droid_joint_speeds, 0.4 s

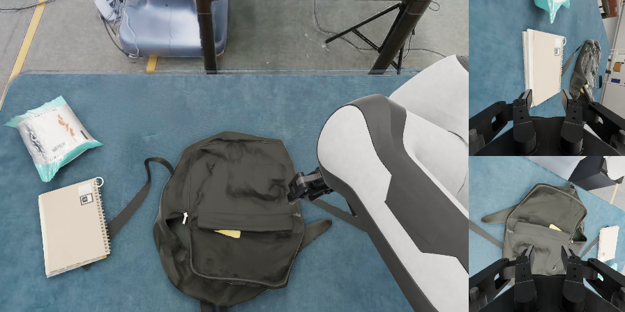R joints -8 -16 11 -140 29 115 106, 412 -138 272, -12 39 -91, -26 87 41, 40. L joints -71 -31 128 -124 -15 112 -1, 340 540 133, 24 -73 -65, 22 -61 76, 45. Camera 242 -20 847, 39 2 -92, 2 -100 -1

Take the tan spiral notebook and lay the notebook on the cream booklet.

[0.00, 0.00, 0.00, 0.00, 0.00, 0.00, 0.00, 0.53, 0.01, 0.00, -0.01, 0.00, 0.00, 0.00, 0.00, 0.48]
